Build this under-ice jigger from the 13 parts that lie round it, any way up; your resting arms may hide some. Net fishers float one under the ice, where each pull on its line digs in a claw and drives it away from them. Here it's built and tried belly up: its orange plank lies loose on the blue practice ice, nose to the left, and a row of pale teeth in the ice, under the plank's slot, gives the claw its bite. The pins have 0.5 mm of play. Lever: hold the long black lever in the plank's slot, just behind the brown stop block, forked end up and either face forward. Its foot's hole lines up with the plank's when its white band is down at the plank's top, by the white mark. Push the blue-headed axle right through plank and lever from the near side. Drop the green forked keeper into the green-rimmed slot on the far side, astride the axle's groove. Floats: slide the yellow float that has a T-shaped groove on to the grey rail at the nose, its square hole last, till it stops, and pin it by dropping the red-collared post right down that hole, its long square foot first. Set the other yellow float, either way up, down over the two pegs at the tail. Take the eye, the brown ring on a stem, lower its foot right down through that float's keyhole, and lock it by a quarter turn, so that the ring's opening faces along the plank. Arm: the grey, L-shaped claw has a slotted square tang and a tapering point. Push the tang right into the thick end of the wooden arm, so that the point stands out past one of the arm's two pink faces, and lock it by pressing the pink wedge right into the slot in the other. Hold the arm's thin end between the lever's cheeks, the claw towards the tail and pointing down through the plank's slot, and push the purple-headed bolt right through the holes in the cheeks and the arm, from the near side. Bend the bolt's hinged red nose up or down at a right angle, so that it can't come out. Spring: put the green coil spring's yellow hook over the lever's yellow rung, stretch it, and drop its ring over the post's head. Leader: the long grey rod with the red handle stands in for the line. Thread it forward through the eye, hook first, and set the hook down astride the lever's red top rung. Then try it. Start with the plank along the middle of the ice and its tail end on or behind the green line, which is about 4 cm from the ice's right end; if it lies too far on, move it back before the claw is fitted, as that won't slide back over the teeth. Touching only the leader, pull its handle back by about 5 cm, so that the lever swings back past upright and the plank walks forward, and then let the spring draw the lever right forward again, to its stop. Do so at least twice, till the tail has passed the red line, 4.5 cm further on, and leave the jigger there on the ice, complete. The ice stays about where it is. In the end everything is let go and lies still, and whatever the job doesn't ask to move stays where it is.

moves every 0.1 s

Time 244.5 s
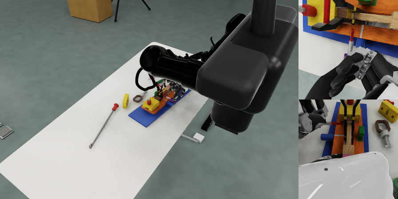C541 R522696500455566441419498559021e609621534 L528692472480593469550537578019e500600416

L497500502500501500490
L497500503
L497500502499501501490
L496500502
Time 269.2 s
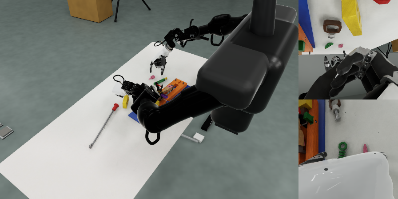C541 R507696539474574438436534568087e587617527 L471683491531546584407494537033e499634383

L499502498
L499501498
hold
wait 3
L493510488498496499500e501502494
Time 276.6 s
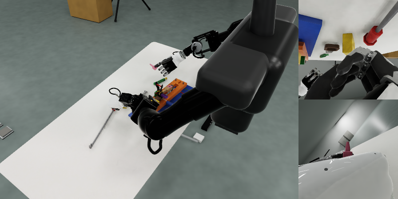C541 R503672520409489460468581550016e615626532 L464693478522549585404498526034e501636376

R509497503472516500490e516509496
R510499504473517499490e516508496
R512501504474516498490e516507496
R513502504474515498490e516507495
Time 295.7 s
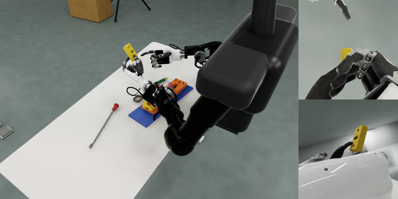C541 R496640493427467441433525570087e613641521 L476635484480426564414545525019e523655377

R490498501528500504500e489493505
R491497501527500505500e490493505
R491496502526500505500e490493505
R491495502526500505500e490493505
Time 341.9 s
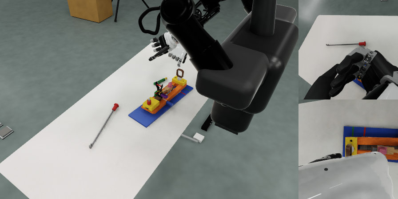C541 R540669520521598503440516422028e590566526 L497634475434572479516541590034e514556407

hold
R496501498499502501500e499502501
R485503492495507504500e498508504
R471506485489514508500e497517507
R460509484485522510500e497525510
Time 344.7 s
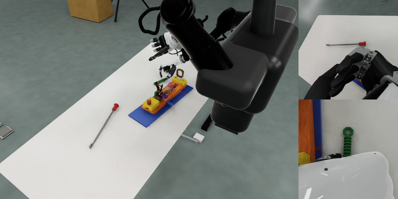C541 R517704537452577459435500576028e596612534 L497634475434572479516541590035e514556407

R498505498
R498506498
R498506499
R498505499
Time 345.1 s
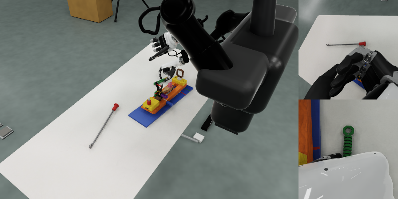C541 R517707536452577459435500576028e595614533 L497634475434572479516541590035e514556407

R499502499e503506499
R499501499e504505500
hold
hold
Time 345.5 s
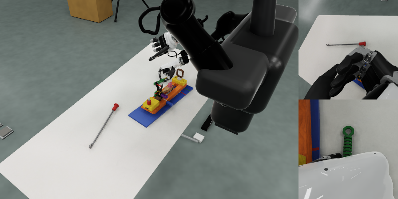C541 R516707536452577459435499576028e596616533 L497634475434572479516541590035e514556407

hold
hold
R500500501500501500469
R500500501500501500469
R500500500500500500490
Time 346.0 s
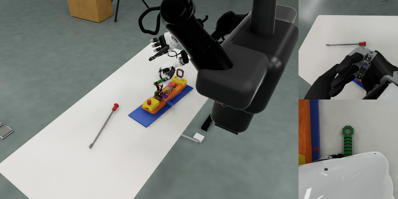C541 R516707536452577459435499576015e596616533 L497634475434572479516541590035e514556407

R500500500500500500490
R500500500500500500490
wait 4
L500502499501499498500e499501499
L499508499501496493500e496503499
L499516498502492487500e492507498
L498523499505487481500e488510497
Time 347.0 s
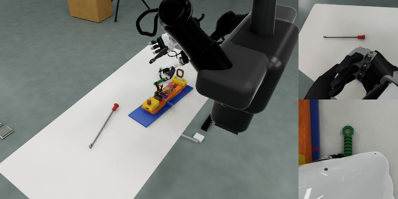C541 R516707536452577459435499576015e596616533 L498639475447581476514536592035e512558406

L497527501507483476500e485513496
L495527505510480473500e483515494
L492525508512477472500e482517493
L487521510514474472500e481519492
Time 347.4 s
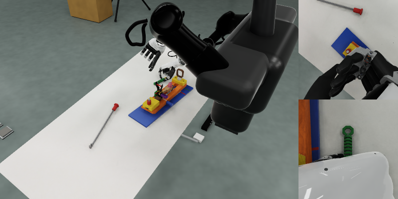C541 R516707536452577459435499576015e596616533 L496649478489598481496519598035e506564404

L480518512516472474500e482519491
L471515512517470476500e483520491
L464512510516469479500e484519491
L459511506515470483500e486518491
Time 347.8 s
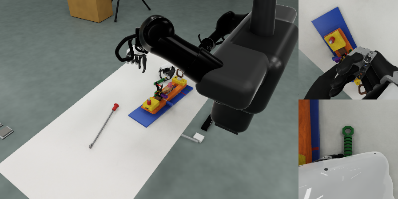C541 R516707536452577459435499576015e596616533 L485654483525596508458503591035e500571401

L458510502514473486500e488516491
L461508498511477490500e491514492
L468506496508482493500e493511493
L481505496504489496500e496507496
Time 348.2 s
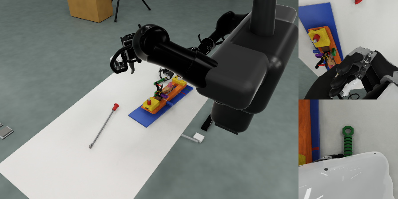C541 R516707536452577459435499576015e596616533 L472656483532590531434498575035e496575398

L491503497501495498500e498503498
L497501498
hold
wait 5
R500487500
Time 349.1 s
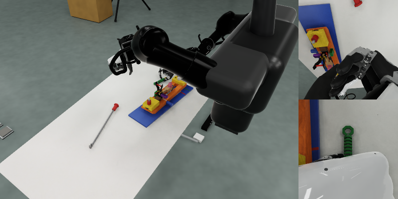C541 R516706536452577459435500576015e596615533 L470657483532589532432498573035e496576398

R500475500
R499480502
R500493502
hold
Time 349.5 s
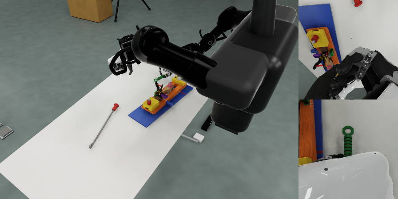C541 R516701536451577459435499576015e596611534 L470657483532589532432498573035e496576398

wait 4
R483491488499498503490e493500497
R443467457497494508490e475499489
R405437418494489513490e456497478
R433452438495491509490e468497483
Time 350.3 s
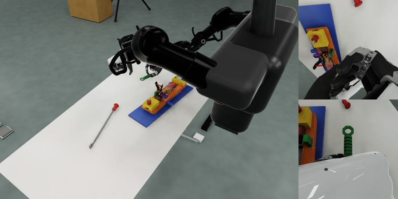C541 R494686517448570451428496570015e587610529 L470657483532589532432498573035e496576398

R440447428495490509490e467495479
R441438417495490509490e463493472
R450441418495489509490e468493474
R481476465498496503490e486497488
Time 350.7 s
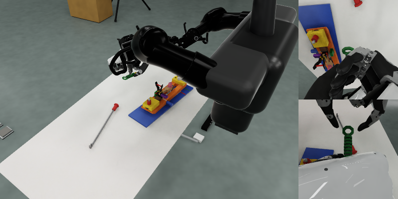C541 R475666490448561440421492561015e576608521 L470657483532589532432498573035e496576398

R496496494
hold
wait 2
L501503502501501500496
L502506503
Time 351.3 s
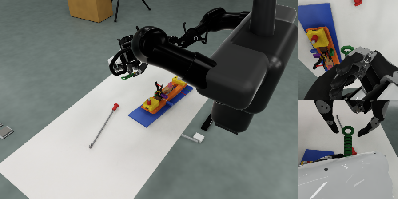C541 R474665489448561440421492561015e575608521 L470658483532589533432498573035e496577398

L501508503
L501507503501501499500
L501506503
L501505502
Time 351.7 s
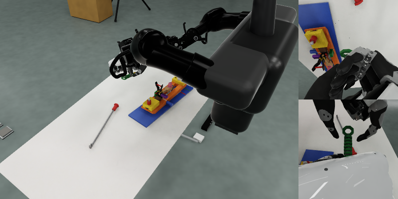C541 R474665489448561440421492561015e575608521 L471660484534588533432498574035e495579398

L501504503501501500500
L501503503
L501503502
L501503503
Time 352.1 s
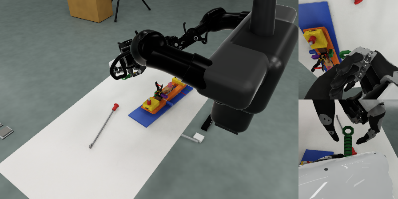C541 R474665489448561440421492561015e575608521 L471662484534588534433498574035e495580399

L501504503
L501504503
L501504503
L501503503
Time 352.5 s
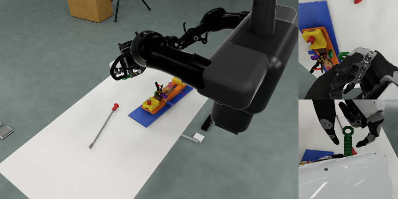C541 R474665489448561440421492561015e575608521 L471663485534588534433498574035e495581400

L501503503
L501504503
L501504503
L501503502
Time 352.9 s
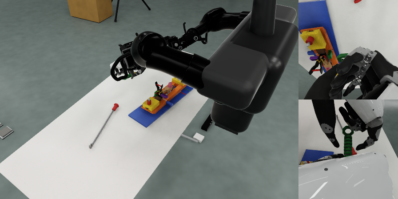C541 R474665489448561440421492561015e575608521 L472665486534588534433498574035e495582401

L501502502
hold
hold
hold
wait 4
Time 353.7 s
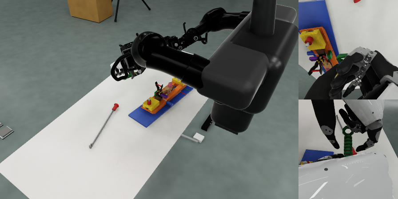C541 R474665489448561440421492561015e575608521 L472665486534588534433498574035e495582401

L500499500500500500467
L500499500500500500467
L500500500500501500489
L500500500500501500489
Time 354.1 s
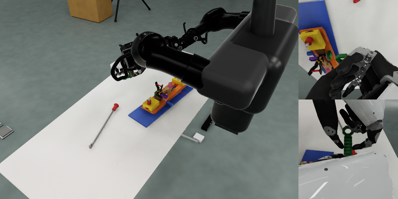C541 R474665489448561440421492561015e575608520 L472665486534588534433497574017e495582401

L500500500500500500489
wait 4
R500500500500500500521
R500500500500500500521
R500500500500500500516
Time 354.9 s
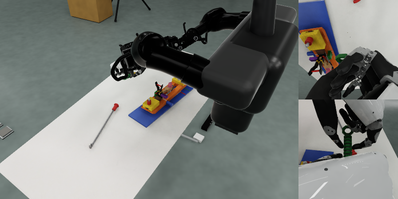C541 R474665489448561440421492561023e575608520 L472665486534588533433497574017e495582401

R500499499500499500505
hold
hold
hold
R504507503497499499500
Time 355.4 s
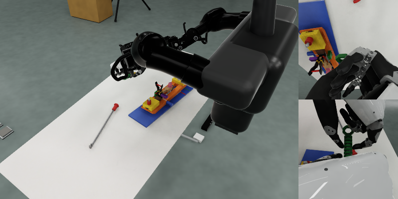C541 R475666489448561439421493560024e575608521 L472665486534588534433497574017e495582401

R507513505495499498500
R509516508495500497500
R505509504497500498500
R504507503498500499500
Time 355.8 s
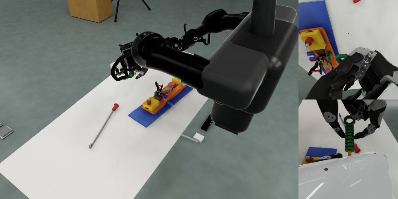C541 R477670491450559436420498560024e577610522 L472665486534588534433497574017e495582401

R504507502497499499500
R504508503497499498500
R503506504
R504506503498500499500
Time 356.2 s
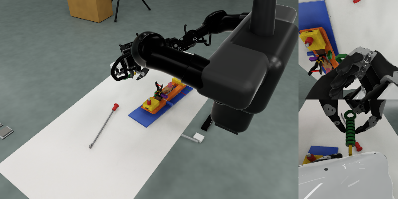C541 R478672492452557434419501559024e578612523 L472665486534588534433497574017e495582401

R504507503
R504507503498500499500
R502504501
hold
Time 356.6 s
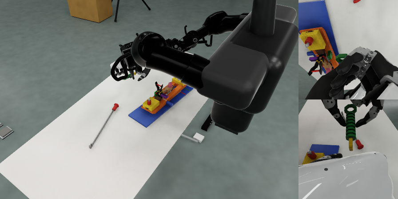C541 R479674493452557433420503559024e579613523 L472665486534588534433497574017e495582401

hold
hold
hold
R501480499499500499534
R501460499500500499534
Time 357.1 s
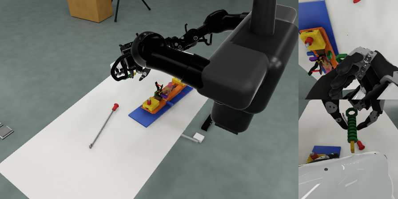C541 R480670493453557432420505559047e580610524 L472665486534588534433497574017e495582401

R498447501501500501540
R499449501500499501536
R499469502500499501523
R499489502501500501508
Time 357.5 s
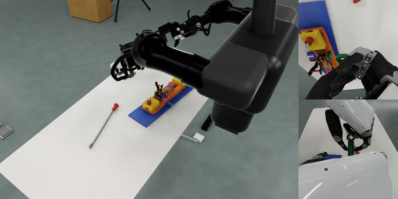C541 R479654493453556432419504559086e581601527 L472665486534588534433497574017e495582401

hold
hold
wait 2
R503504509500502501500e505502503
R511514533500505503500e518507512
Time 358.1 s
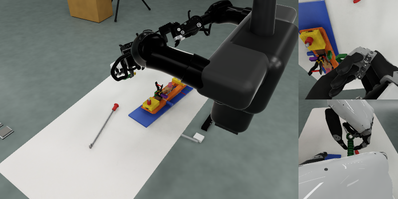C541 R480655496451555433420502560087e584602529 L472665486534588534433497574016e495582401

R528530563500509505500e536512521
R549543586502512505500e553514526
R573551594504513504500e565513524
R591551588507511503500e571507519
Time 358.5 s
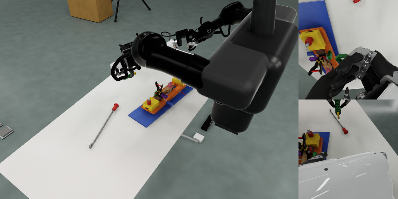C541 R502671528437553443430493571087e604606537 L472665486534588534433497574016e495582401

R603547574509509500500e570500511
R602537555508506498500e563494505
R586526535507503497500e549491500
R556515519505501497500e530492499
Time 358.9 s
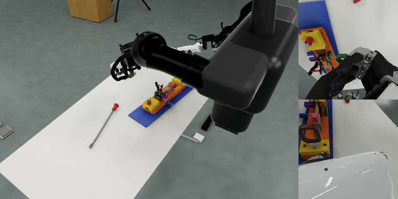C541 R537684548434559453434485574087e626605540 L472665486534588534433497574016e495582401

R524506507e512496499
R505501501
hold
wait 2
R503511477495494499500e500507499
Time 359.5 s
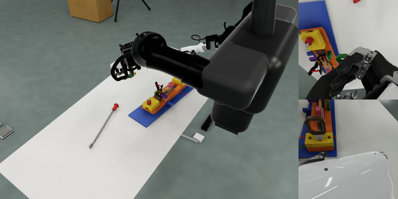C541 R541685547436560452433486573087e628605539 L472665486534588534433497574016e495582401

R510529436485484497500e501520496
R513532427482483496500e501523495
R509517461490492498500e501513497
R502504493
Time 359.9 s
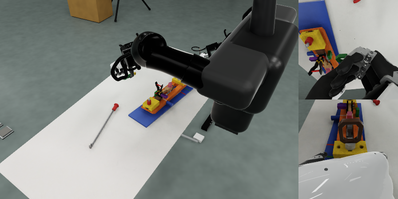C541 R545694527447552433421500562087e629611538 L472665486534588534433497574016e495582401

hold
hold
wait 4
R496503496
R493506492
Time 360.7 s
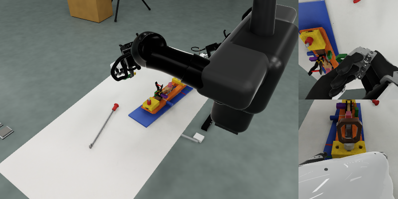C541 R544694527447552433422499562087e628612538 L472665486534588534433497574016e495582401

R494506491
R497505494
R498504496
R497505495
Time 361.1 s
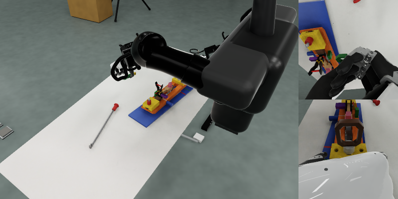C541 R542696524447552433422499562087e626614538 L472665486534588534433497574016e495582401

R497505495
R497505495
R498505495
R499504496
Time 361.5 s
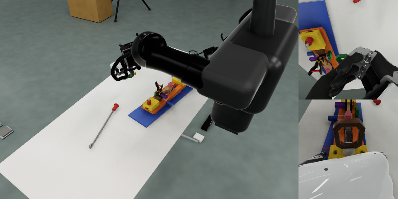C541 R540697522447552433422499562087e625615537 L472665486534588534433497574016e495582401

R500502498
hold
Re504502499
Re504502499
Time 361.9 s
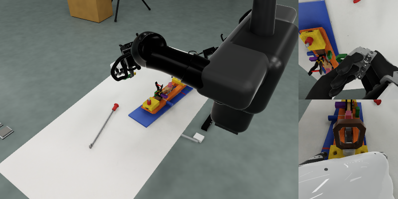C541 R540698522447552433422499562087e625616537 L472665486534588534433497574016e495582401

hold
hold
hold
hold
R500500500501500499460
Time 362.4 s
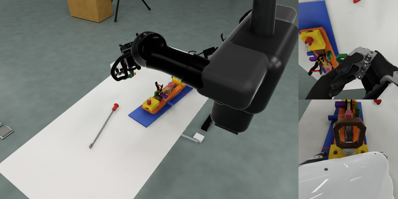C541 R540698522447552433422500562080e626616537 L472665486534588534433497574016e495582401

R500500500500500499460
R500499499500499500460
R499499500500499501460
R499500500500500500460
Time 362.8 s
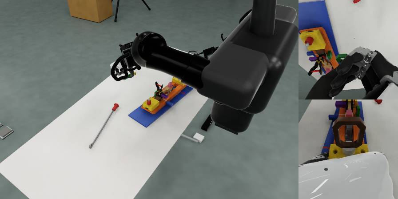C541 R540698522447553433421500562074e626616537 L472665486534588534433497574016e495582401

hold
hold
hold
hold
R502500498500501500490
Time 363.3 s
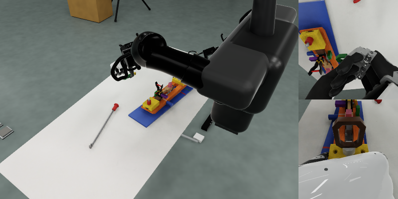C541 R540698522447553433422500562074e626616537 L472665486534588534433497574016e495582401

R504500496500502500490
R506500495500503500490
R507500495
R506501496500502500490
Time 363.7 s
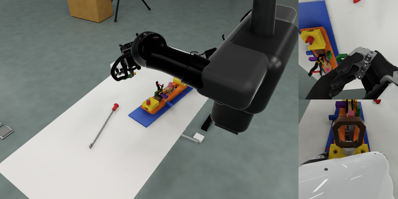C541 R542697520445552435424500565074e627616537 L472665486534588534433497574016e495582401

R503501498e507503498
R502501499e505503498
hold
hold
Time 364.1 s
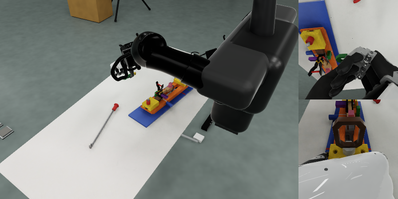C541 R542698520444553436424500565074e628616537 L472665486534588534433497574016e495582401

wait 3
L504503499e500500500
L514511497501502498490e500501500
L526521492503505496490e499502499
L537527487504506495490e498503498
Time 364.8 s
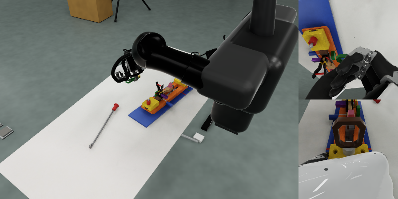C541 R543698520444553436424500565074e629616537 L479671484538586535436497577016e495582401

L544529481503505493490e498504498
L545527477503504492490e498504498
L541522477504503493490e498504498
L532515480503501494490e499503498
